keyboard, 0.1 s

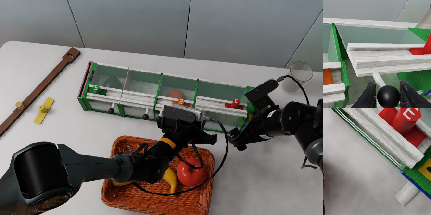R 219 789 296, -25 93 26, 85 8 52, 98. L 101 800 333, 58 45 68, 81 -40 -43, 18. Camera 939, 0 91 41, 100 0 0

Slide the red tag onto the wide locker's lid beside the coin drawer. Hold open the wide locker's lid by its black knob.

R> d1 f1 s3 x1 L> d1 r8 w5 i1 x6
